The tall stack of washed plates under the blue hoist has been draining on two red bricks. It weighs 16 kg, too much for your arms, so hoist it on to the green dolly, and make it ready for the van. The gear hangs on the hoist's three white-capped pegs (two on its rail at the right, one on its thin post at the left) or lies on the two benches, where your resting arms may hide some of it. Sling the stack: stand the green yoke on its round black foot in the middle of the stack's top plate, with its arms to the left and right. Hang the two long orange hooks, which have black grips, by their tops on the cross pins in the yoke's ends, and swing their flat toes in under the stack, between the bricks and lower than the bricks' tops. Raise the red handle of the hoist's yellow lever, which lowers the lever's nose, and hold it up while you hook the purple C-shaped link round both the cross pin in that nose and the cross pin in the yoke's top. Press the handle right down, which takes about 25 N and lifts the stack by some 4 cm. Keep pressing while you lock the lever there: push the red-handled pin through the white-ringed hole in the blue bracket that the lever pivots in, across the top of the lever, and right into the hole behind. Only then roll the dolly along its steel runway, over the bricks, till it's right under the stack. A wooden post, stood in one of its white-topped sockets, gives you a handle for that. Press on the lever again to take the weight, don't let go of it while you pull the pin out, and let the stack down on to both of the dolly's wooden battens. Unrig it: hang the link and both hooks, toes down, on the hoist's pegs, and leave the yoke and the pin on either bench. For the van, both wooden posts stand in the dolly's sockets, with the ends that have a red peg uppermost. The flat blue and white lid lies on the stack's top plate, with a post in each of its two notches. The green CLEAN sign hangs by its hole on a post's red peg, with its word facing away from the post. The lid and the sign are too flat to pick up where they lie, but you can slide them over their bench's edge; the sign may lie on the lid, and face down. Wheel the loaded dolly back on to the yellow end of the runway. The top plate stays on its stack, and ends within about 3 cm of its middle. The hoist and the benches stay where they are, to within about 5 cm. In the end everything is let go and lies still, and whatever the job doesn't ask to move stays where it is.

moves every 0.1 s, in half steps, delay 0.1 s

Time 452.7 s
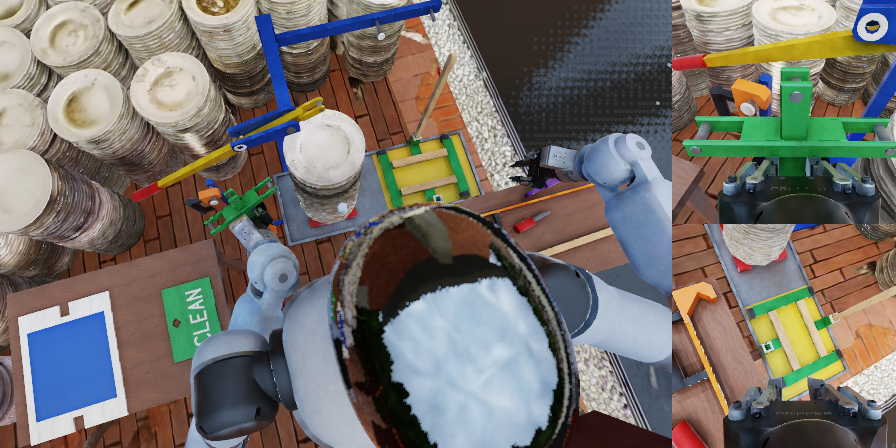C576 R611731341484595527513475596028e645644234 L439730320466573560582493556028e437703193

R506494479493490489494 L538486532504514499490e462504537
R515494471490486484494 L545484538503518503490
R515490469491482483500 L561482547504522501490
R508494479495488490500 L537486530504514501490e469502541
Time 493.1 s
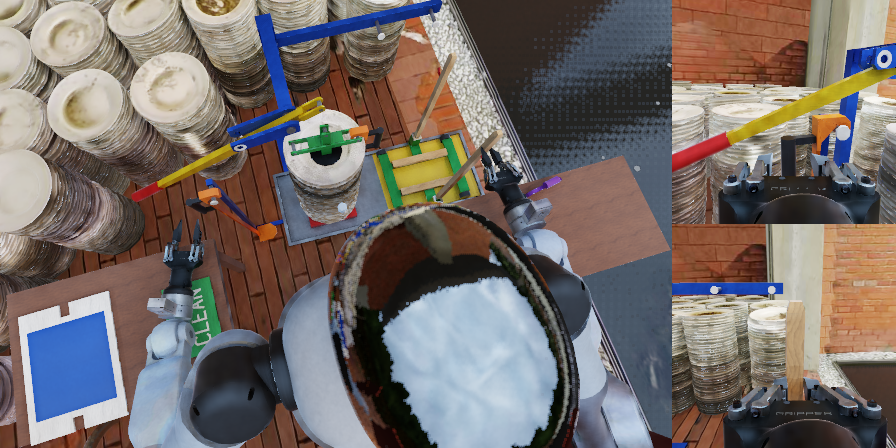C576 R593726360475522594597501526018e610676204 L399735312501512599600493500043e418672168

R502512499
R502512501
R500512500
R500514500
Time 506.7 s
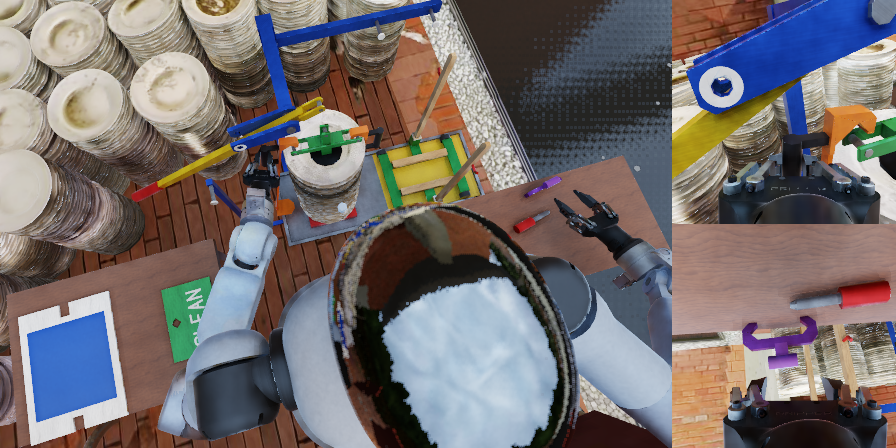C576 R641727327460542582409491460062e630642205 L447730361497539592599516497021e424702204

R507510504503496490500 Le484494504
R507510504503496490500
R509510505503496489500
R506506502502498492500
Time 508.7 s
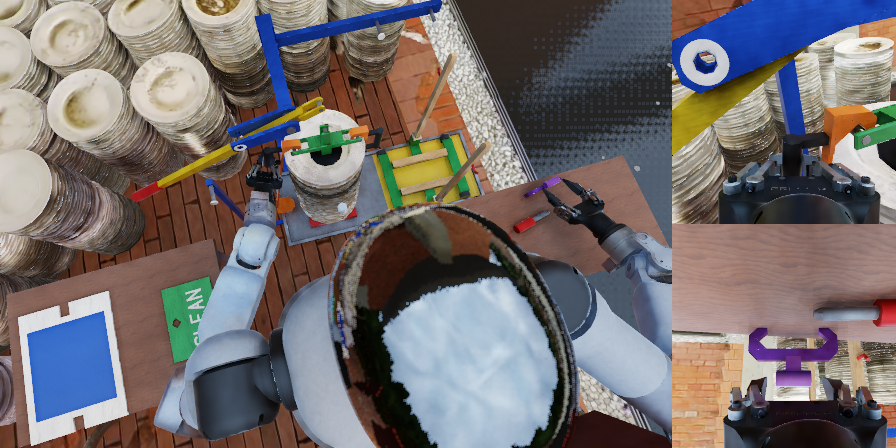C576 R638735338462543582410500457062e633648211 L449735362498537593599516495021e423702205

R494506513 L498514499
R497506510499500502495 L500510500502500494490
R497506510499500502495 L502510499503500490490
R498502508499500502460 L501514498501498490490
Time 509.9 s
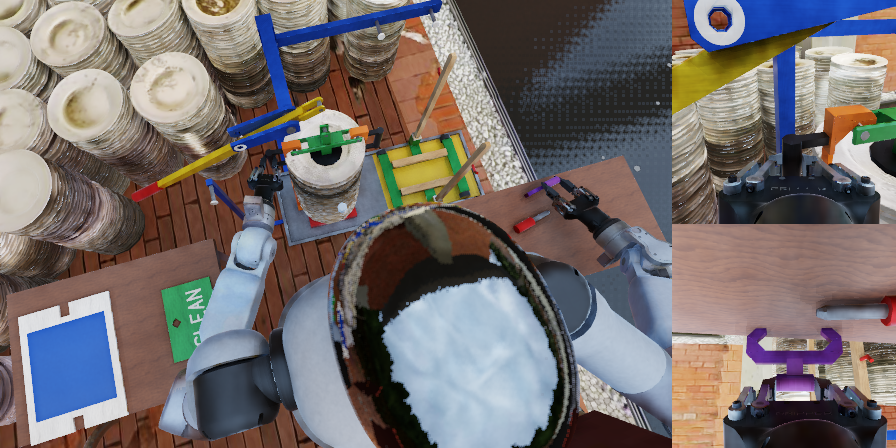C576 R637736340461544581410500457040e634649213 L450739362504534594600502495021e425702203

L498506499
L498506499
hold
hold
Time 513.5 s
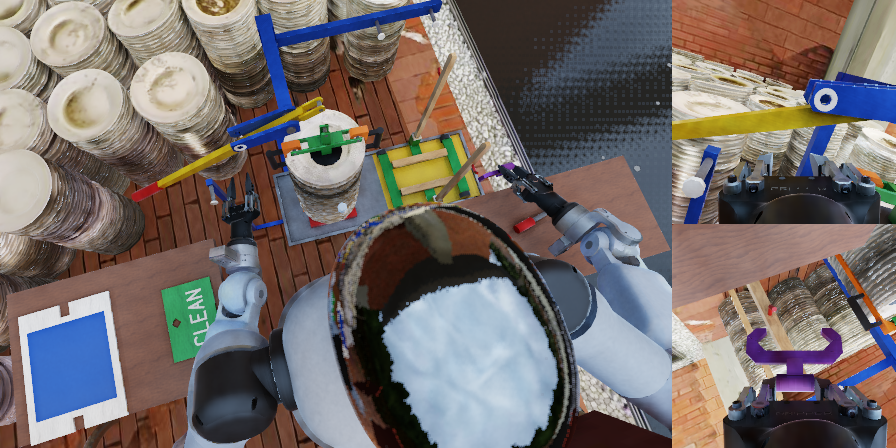C576 R598722346447534578419452466040e633646212 L432719337487515598591463518042e434689175

R449492510496500513490 L476482489505492489506e525498487
R438494511494502519490 L468480488510488482506e531500486
R419488513493500525490 L461478484511486478500
R449492510495500515490 L476486491506492487500
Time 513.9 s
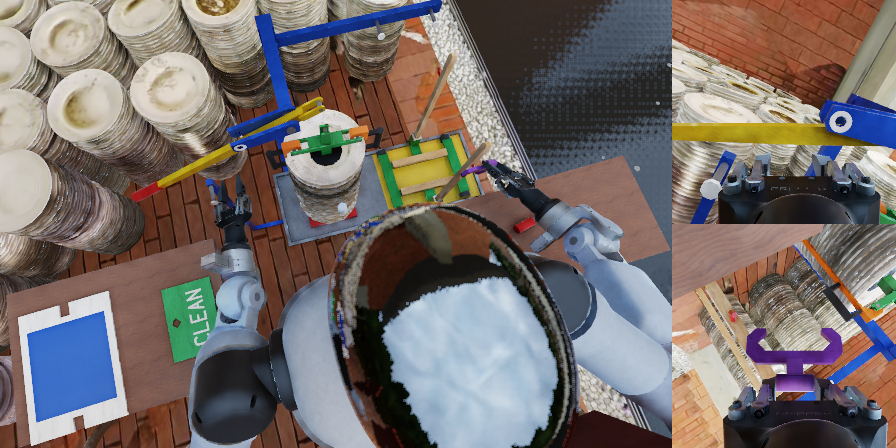C576 R587720348444530577426440470040e634648213 L427716334481513597585452522047e438689172

R449490510497500516490 L476488491505492489500
R438492513494502521490 L467486490508488481500
R422488516493500525490e506524523 L460486488508486479500
R451490510496498513490e507512519 L475486493507492490500
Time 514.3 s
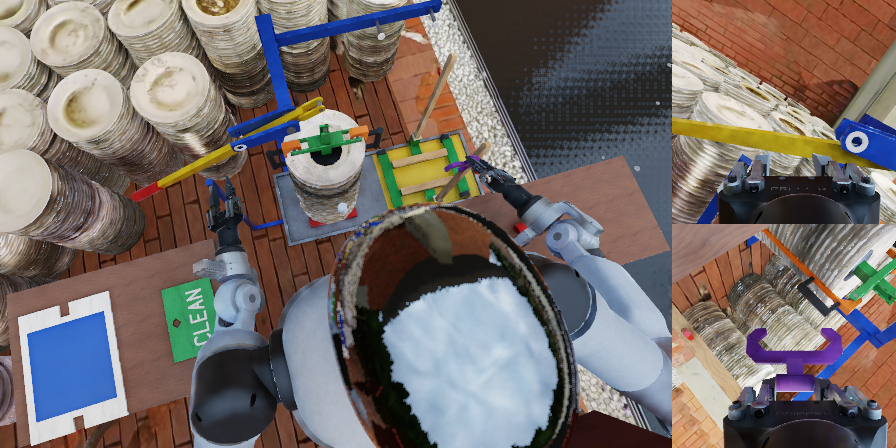C576 R576718351442525577434429473040e634652215 L421715332476511596577441526048e441688171

R451492510496498513490 L475490493506492487500
R439492515494502521490 L465496492508488481500
R422484516493500525490 L459496490508486479500
R449490510496500513490 L473498494503492489500
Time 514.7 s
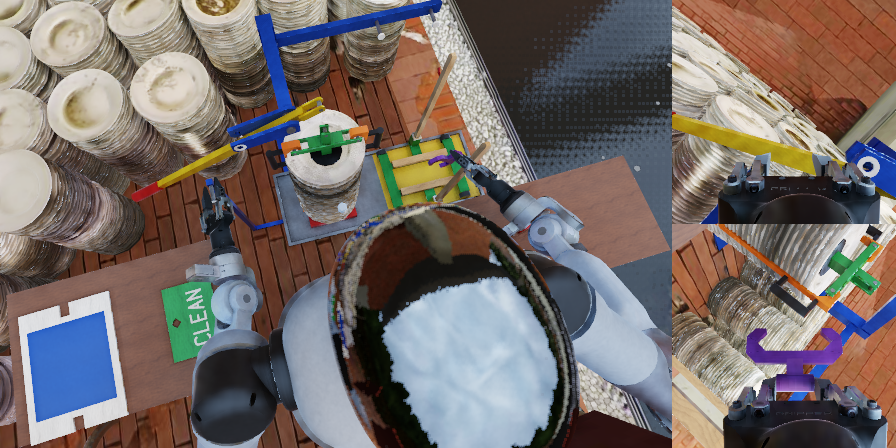C576 R565716353439521576444420477040e634657218 L415714330470510595567432528048e444689170

R451490510496500513490 L473500494503492489500
R439488515494502521490 L466504494508488481500e524510505
R424482517493500525490 L458506494508486479500e525512506
R451490510495500515490e500524521 L471500498506490487500
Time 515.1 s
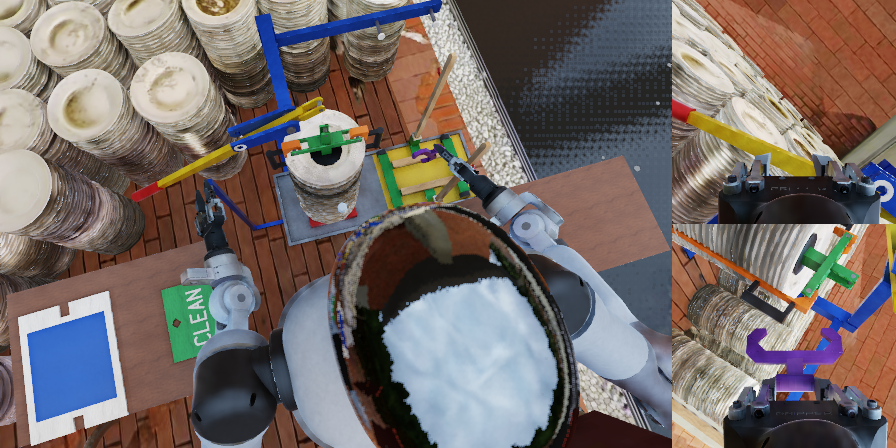C576 R554714356437517576454413481040e632664221 L409716329465511593557423530048e447690171

R452490513496500513490e498524522 L471500498506492487500
R439490517492502519490 L466508496506488481500
R423480519493500525490 L457512496506486481500
R451486510495500515490 L473504498505492489500e492504506
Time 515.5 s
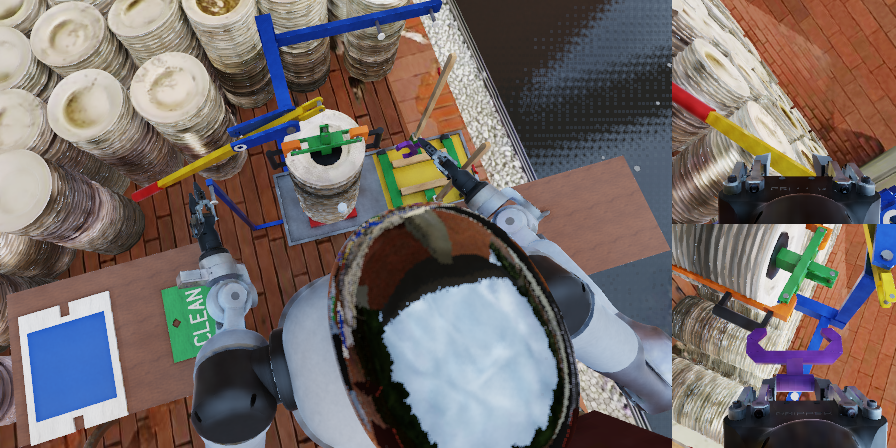C576 R543712359436512576466407486040e630671225 L403718328460512591545416531048e449692172

R453488511496500513490 L473506500506492487506e488504507
R439488515494502521490 L469512499506490481506
R425482519493502525490 L463516499506488479500
R454490513495500515490 L473508500503492489500
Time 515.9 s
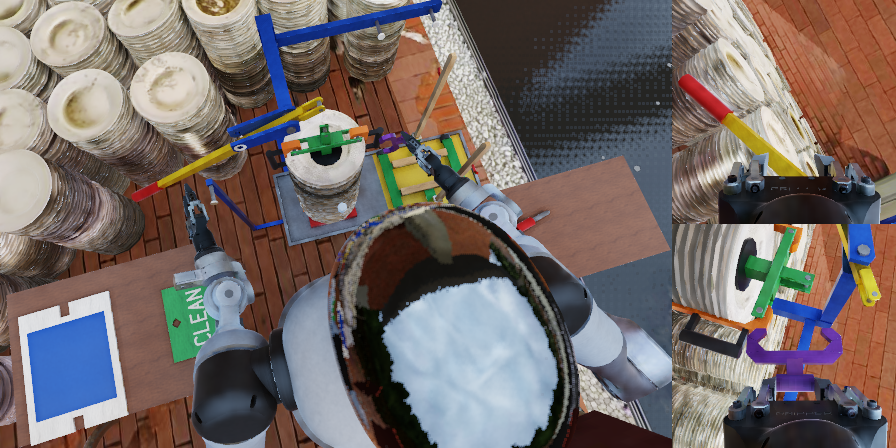C576 R532710362436508576478403491040e626679228 L398720327456514588533411531053e450693174

R454488513496500513490 L473508500505490489500
R441488516492500519490 L466514500508488481500e492510512
R428484518491502524490 L460518501506486479500e485510514
R454490513495502515490 L476508503503492489500
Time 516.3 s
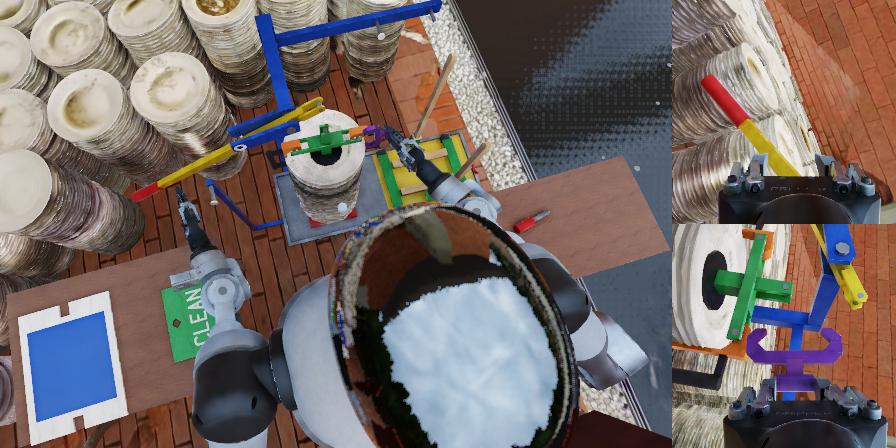C576 R521707364436503577491400496040e619688232 L391724327451517585520407530053e450695176

R455496518497500511490 L474512503505490485500
R445498530494500513490e464542535 L460522501507486477500
R446496526496500513490 L460518501506486481500e492512519
R454506534498500506490 L456522501506484479500e487514521
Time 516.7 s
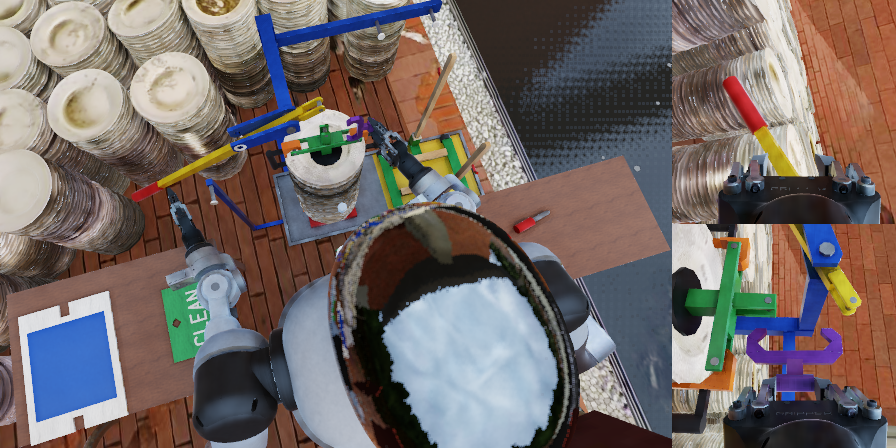C576 R511706369436499577500400499040e612696237 L385728327446521582505404528053e450698180

R453518544 L451530504508482473500
R469510533 L443534504507478469500
R488504511 L441534503507476469500
R499504502 L442530506507476469500e487522542
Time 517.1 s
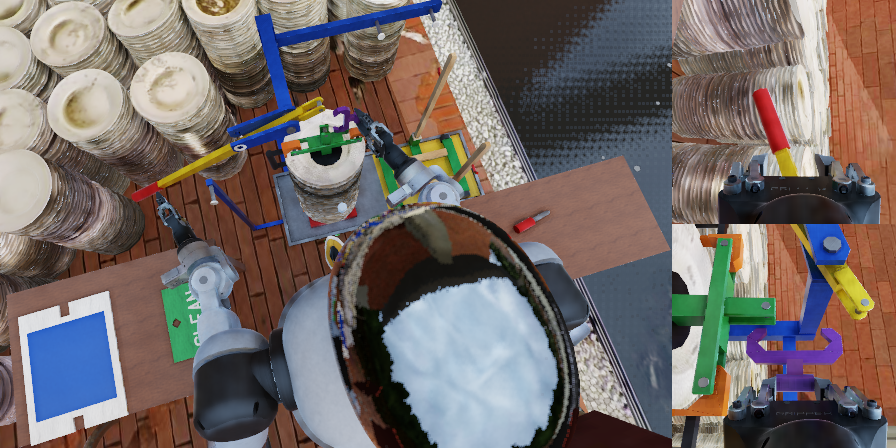C576 R505708374436499577501400500040e607701242 L376736327441530575481405523053e450702186

L442534506507476469500e477520541
L445530511506480473500
L446532513504480474500
L448528520503486484500
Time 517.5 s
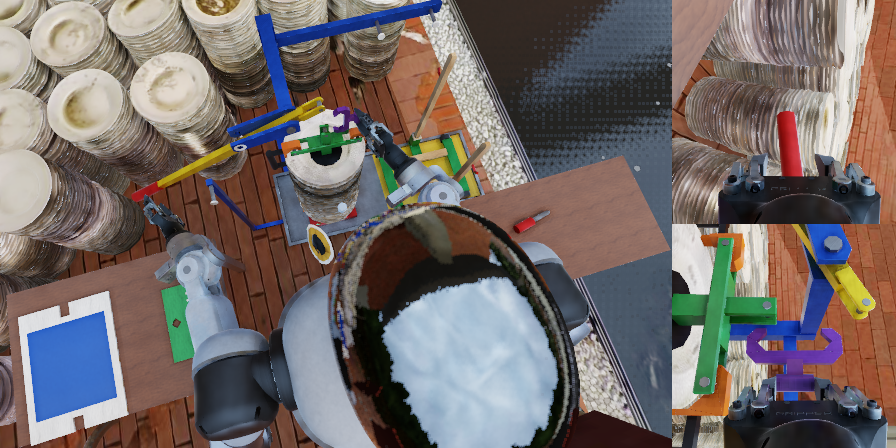C576 R505708374436500577501400500040e607701242 L365744328438541567458411515053e447706194

L456520529502492492500e471512541
L465520525502496494500e467506532
L474512526
L481510521
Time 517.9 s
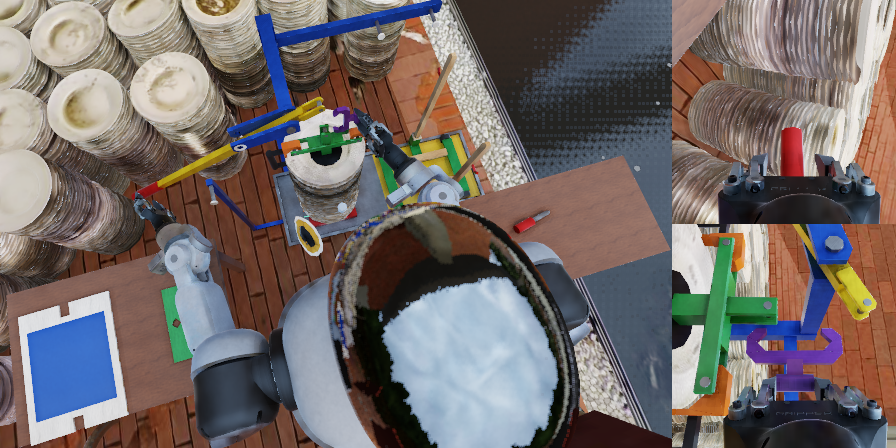C576 R505708374436500577500400500040e607701242 L358748333437543565453412513053e443708201

L484506518
L487504515
L490502514
L492502514
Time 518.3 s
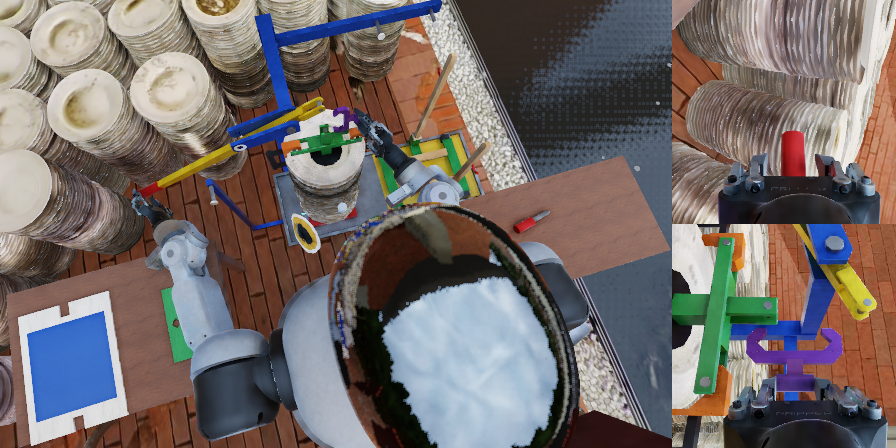C576 R505708374436500577500400500040e607701242 L356750335437543565453413513053e441709204

L492502512e481498507
L490502512e481496507
L491502510
L495500509
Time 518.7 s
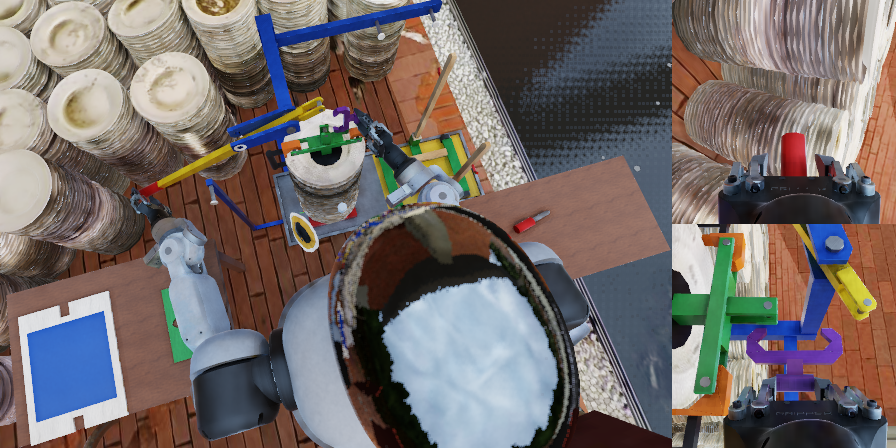C576 R505708374436500577500400500040e607701242 L354751337437543565453412513053e439709206

L498496506502500501480
L499496504502500501480
L501496504502500501485
L501498504
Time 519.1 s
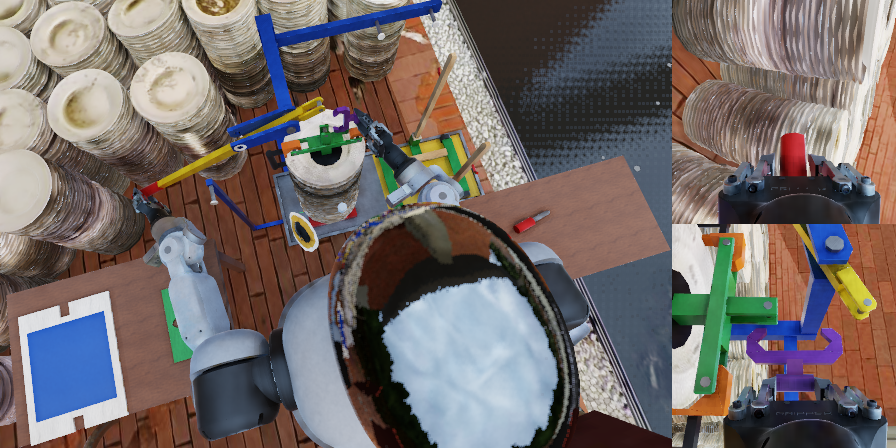C576 R505708374436500577500400500040e607701242 L354751337437543565454412513034e439709206

L501498504
hold
hold
hold
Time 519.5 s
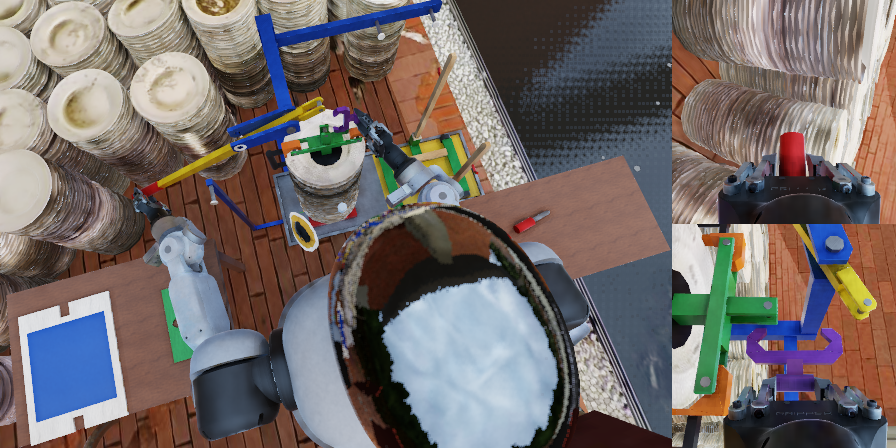C576 R505708374436500577500400500040e607701242 L354751337437542565454412512033e438708205

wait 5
L486462498502504509500
L471426493506510516500
L461398490508514523500
L454382493511514526500
L459376496513514525500
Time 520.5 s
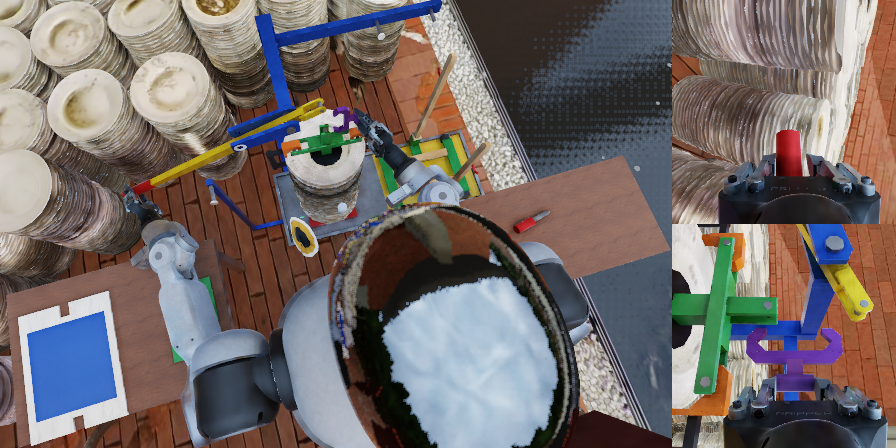C576 R505708374436500577500400500040e607701242 L350738336440534572464408514034e434705200

L461374497513514525500e477480472
L466368500513516527500e476480476
L470366502512518529500
L477364501510518528500
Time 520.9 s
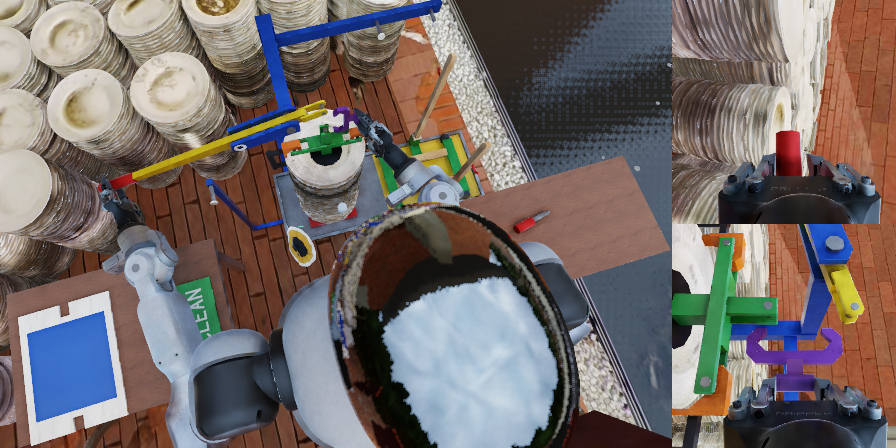C576 R505708374436500577500400500040e607701242 L346720336446522581479403512035e429700195

L482364503511518526500
L490364505511520526500
L494366507508520528500
L500366506508520528500e468472488
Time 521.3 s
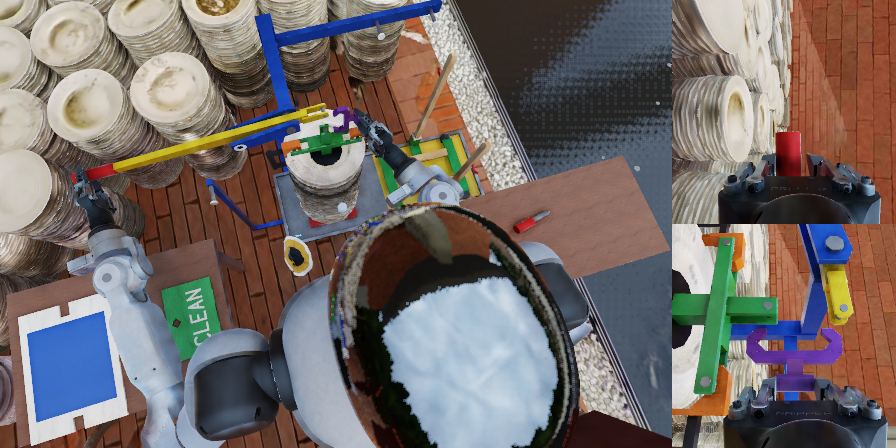C576 R505708374436500577500400500040e607701242 L344700336455512588495401511035e422694190

L506366508508522528500e469474491
L512366508507522527500
L516366509507522527500
L522368511505522526500
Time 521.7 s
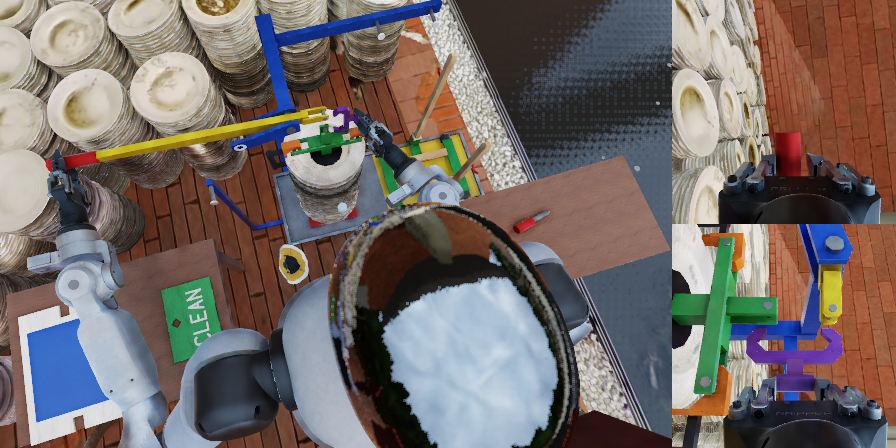C576 R505708374436500577500400500040e607701242 L346680337468504595513401509035e415688188

L526372510505522526500
L532374512503522526500
L534376510503522526500
L538378511501516525500
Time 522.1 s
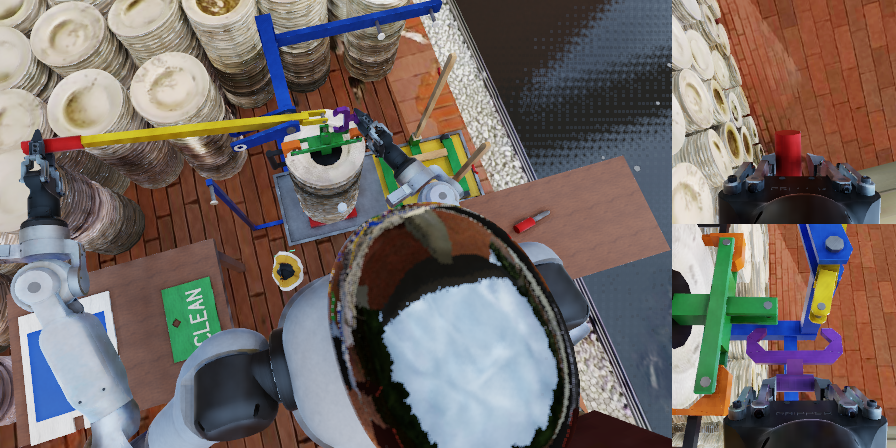C576 R505708374436500577500400500040e607701242 L351661339482501598529405507035e407680187

L540380512499510525500
L531416509501506517500
L520450504506504508500
L508480500
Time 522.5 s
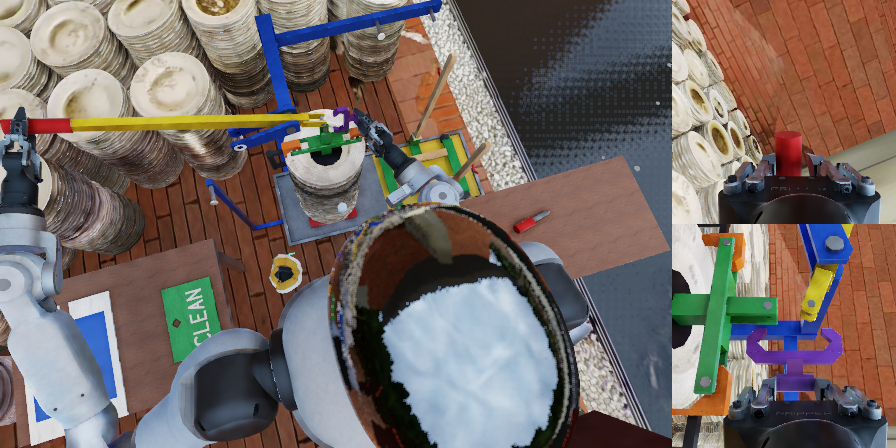C576 R505708374436500577500400500040e607701242 L355648340486501599539408507035e402676187

L508482500
L508484502
L508484502
L506486502
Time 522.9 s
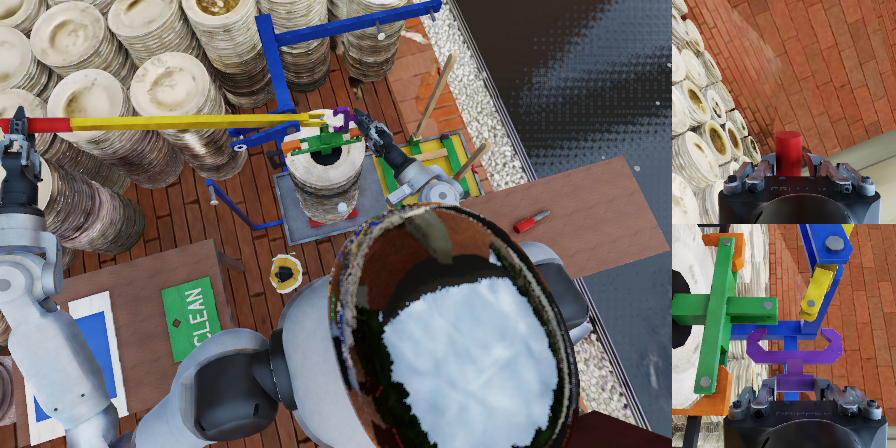C576 R505708374436500577500400500040e607701242 L355647340486500599539408506035e403676187

L506488502
L504492501
L502496501
hold
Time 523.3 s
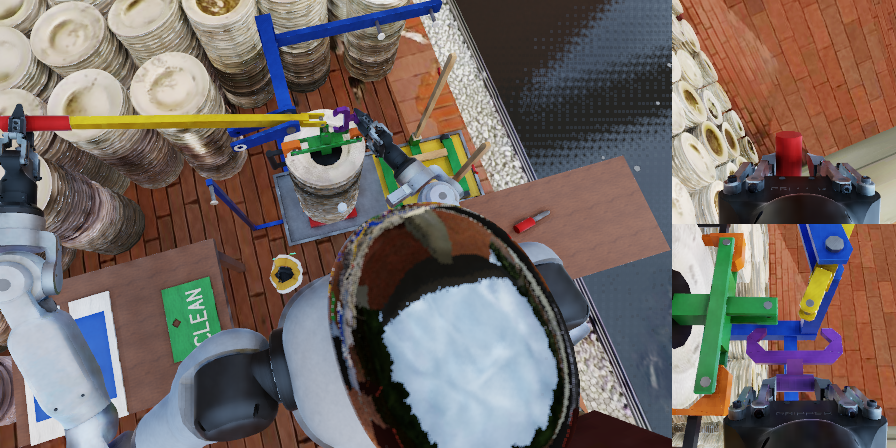C576 R505708374436500577500400500040e607701242 L356646340486500599539408505035e402676187

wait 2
R493498496498502491490
R483498493497504482490
R474486488499502483490
R472484489500502485490
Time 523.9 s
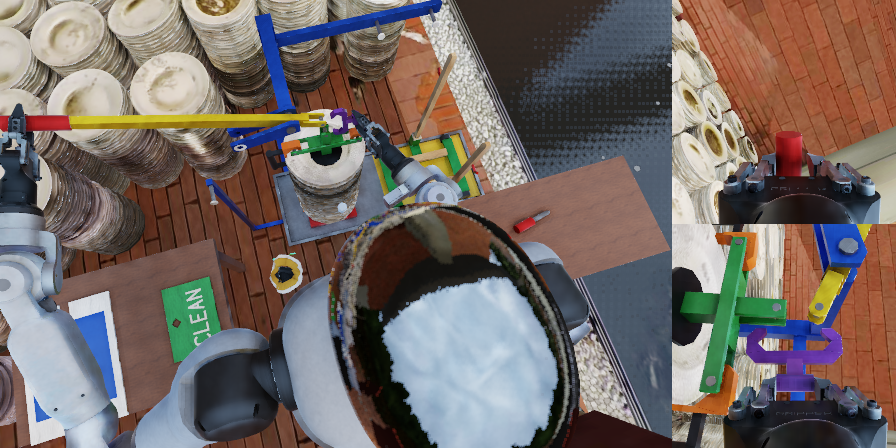C576 R503709373438508578490401502040e606701243 L356646340486499599539408505035e402675187

R471488491500502492490 Le495488494
R467492490 Le494486492
R469498491 L498504499
R469500491 L498506499
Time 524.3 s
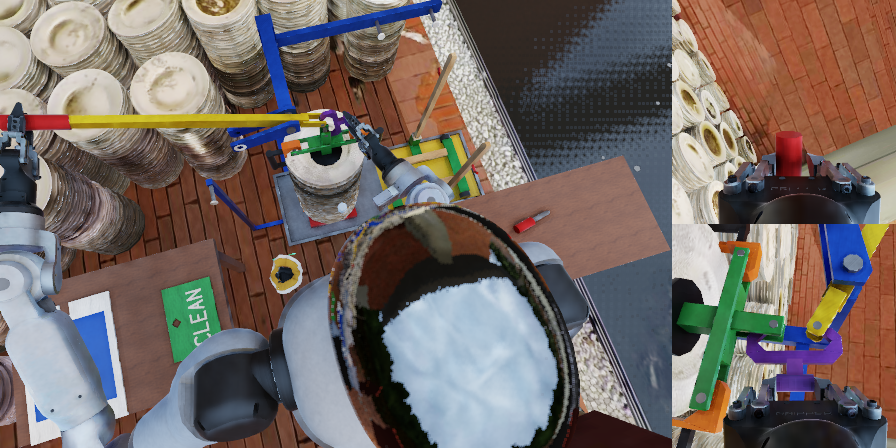C576 R498708372439510579486401502040e604703244 L356645341487499599540408504035e402674187

R481500494 L498504499
R492500498 L498504499
L490524497499500496500
L483542495501500490500
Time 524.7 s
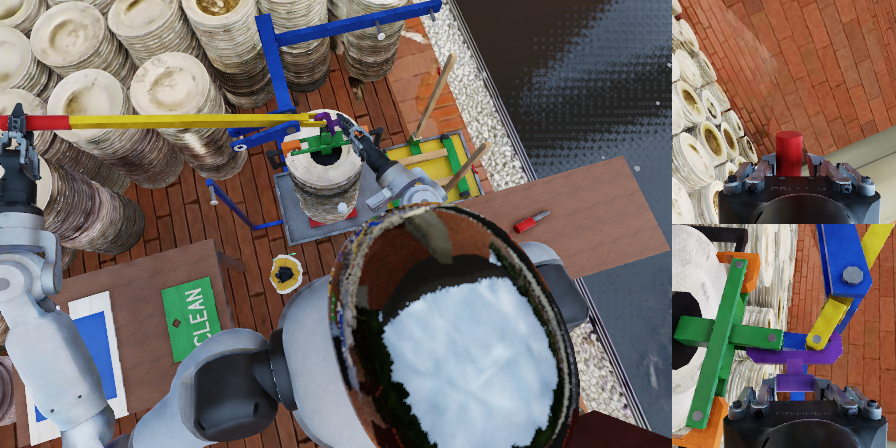C576 R495709371439510578486401502040e603704244 L356646340487499599539408504035e402675187

L479552494502496488500
L483546495501496490500
L487536496500496492500
L492520498
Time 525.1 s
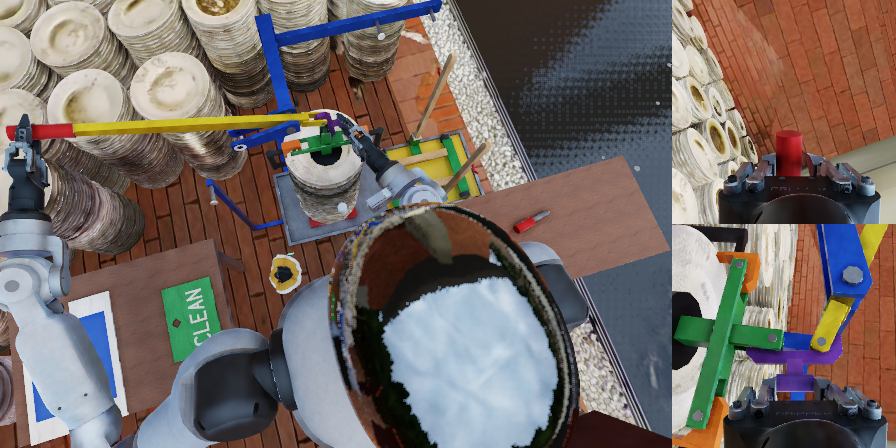C576 R495708371439510578486401502040e603704244 L353654339485499599532405504034e404676186

L492516498501496496500
L492514498
L492516498501496496500
L494512500
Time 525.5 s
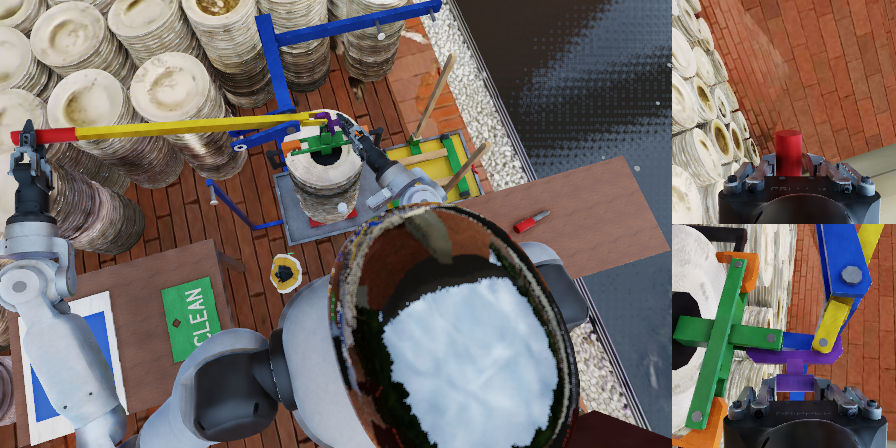C576 R495708371439510579486401502040e603704244 L352658339483499598530405505034e405678186

L494510500501496496500
L494510500
L494510498501496496500
L494508498
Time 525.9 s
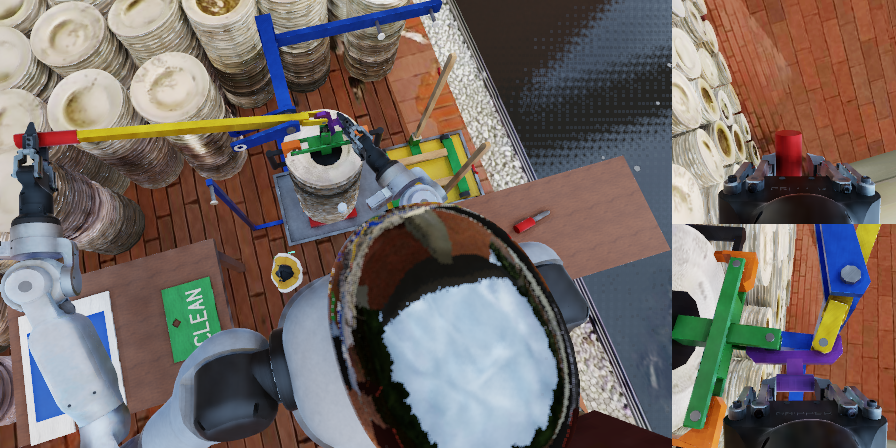C576 R495708371439510579486401502040e602704244 L351660339481499598528404505034e406679186

L496504499
hold
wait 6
R498504499498500499521
R498504499498500499521
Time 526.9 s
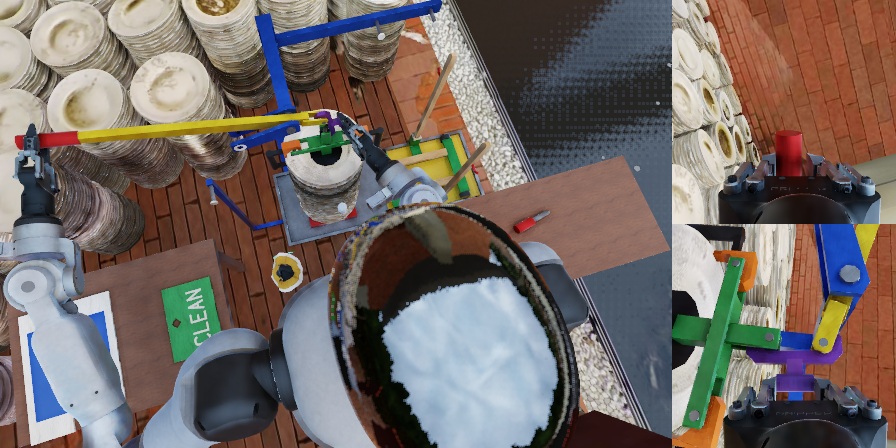C576 R495708371439510579486401502041e602704244 L350661339480499598527404505034e407679186

R498502499500500500519
R500494500501500502506
R502496501
hold
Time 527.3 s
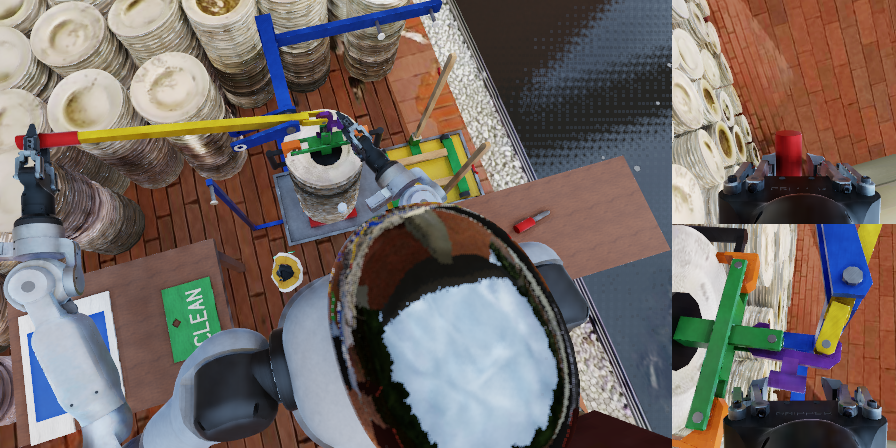C576 R495709371439510578486401502060e602704244 L350661339480499598527404505034e407679186

hold
hold
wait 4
R518494476
R537490455
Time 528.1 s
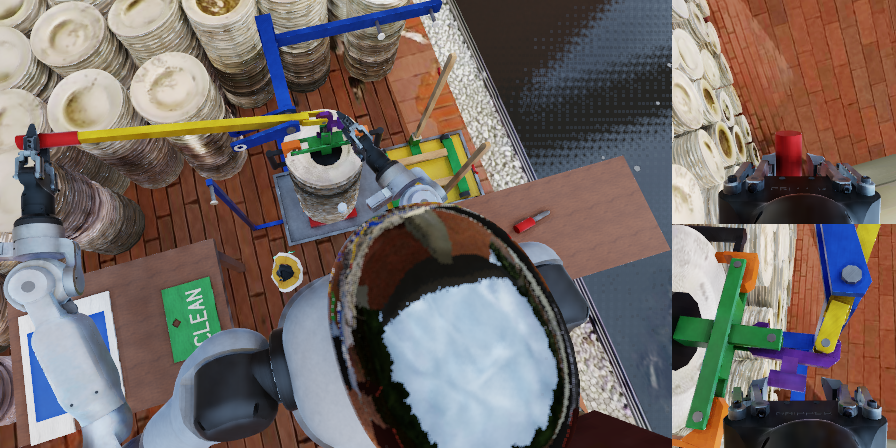C576 R496708370439510579487401502060e604702242 L350661339480499598527404505034e407679186

R537494453501500498500
R546504466496502493500
R559514470491504489500
R557512475491506489500
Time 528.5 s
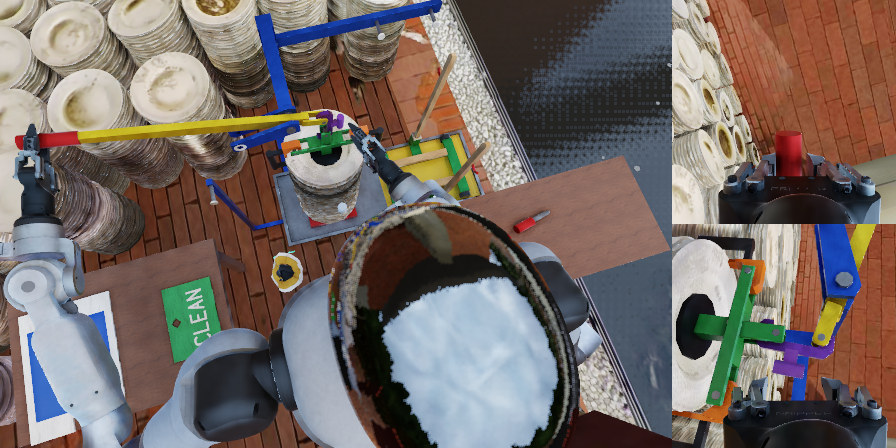C576 R506709362440515579483402505060e612695234 L350661339480499598527404505034e407679186

R556518479487506488500
R563522483484506485500
R569524485484508483500
R568522483484508483500
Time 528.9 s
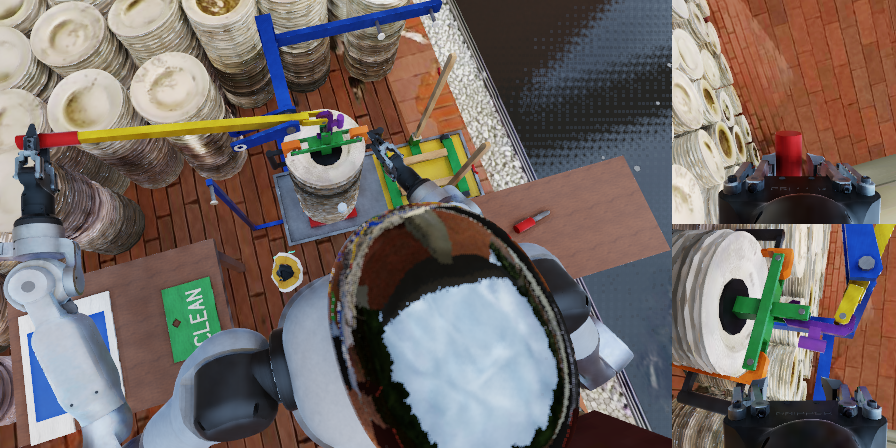C576 R519713358446529579473405517060e619687229 L350661339480499598527404505034e407679186

R568524483484508485500
R568522483484508485500
R568526483484508483495
R568524483484506483495
